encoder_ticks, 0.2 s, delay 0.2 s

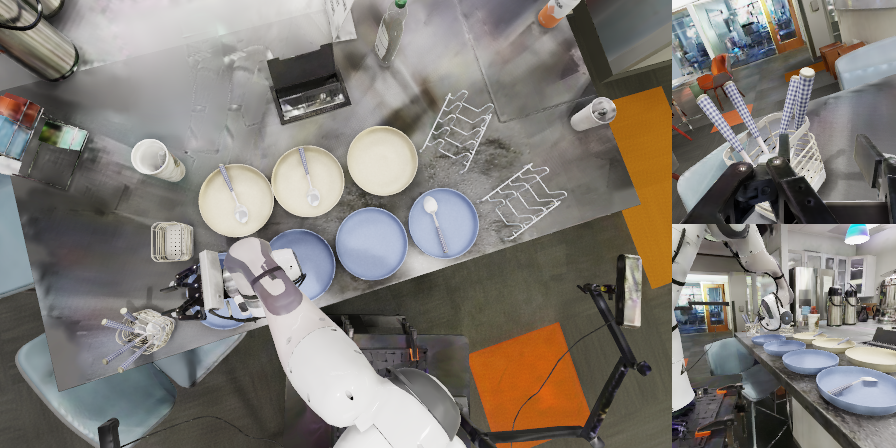R joints 19 27 24 -122 101 117 47, 328 577 128, -30 95 -11, 91 26 -32, 54. Camera 450 206 988, 10 -6 -99, 2 -100 6
2261,2359,2321,658,3193,3374,2579,54

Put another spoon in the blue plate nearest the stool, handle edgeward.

2291,2378,2351,707,3211,3414,2624,54
